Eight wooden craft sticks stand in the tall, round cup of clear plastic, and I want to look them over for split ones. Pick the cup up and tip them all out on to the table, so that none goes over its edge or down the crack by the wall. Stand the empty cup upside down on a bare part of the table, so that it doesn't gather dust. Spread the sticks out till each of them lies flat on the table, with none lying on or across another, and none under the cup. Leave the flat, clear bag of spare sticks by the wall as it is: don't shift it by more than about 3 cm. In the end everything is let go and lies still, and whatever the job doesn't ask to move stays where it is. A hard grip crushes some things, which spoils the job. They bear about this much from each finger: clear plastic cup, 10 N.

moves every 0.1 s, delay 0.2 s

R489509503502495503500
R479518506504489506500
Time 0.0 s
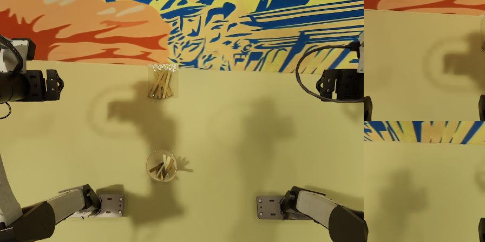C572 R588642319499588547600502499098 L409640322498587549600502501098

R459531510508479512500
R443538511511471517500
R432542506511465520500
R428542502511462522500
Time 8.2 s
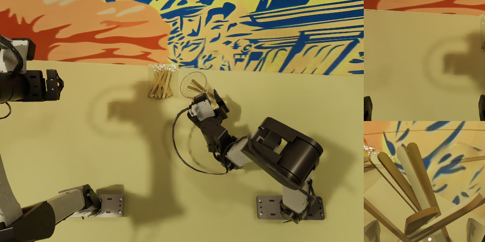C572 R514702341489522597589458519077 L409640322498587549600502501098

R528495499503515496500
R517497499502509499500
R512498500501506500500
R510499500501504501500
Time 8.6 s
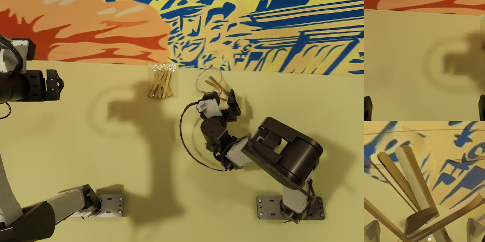C572 R526699342515517598586449496077 L409640322498587549600502501098

R508499500501503502500
R506499500501502502500
R504498500
R502498500
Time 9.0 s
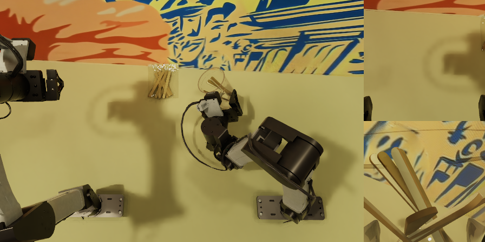C572 R528699341518516597585448493077 L409640322498587549600502501098

hold
hold
hold
R500498501496499488500
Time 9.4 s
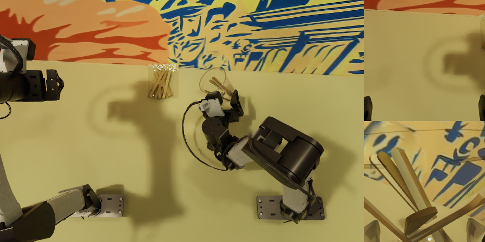C572 R529699341519516597585448492077 L409640322498587549600502501098

R501497502492497474500
R501496503488495458500
R499494505485493449500
R487487508483489444500
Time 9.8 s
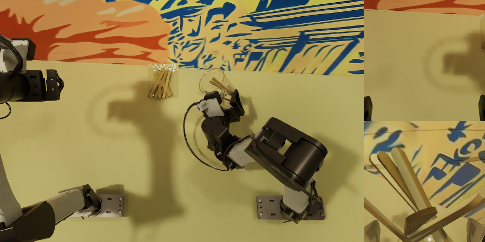C572 R530699341520519596578437496077 L409640322498587549600502501098

R475478511482486444500
R466470509486482448500
R462468506488480452500
R461474493490479456500
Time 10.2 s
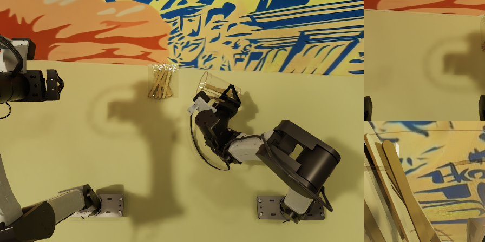C572 R529698342524527593531407519077 L409640322498587549600502501098

R462478484493480461500
R464480471495480466500
R467481463496481469500
R471482453498483472500
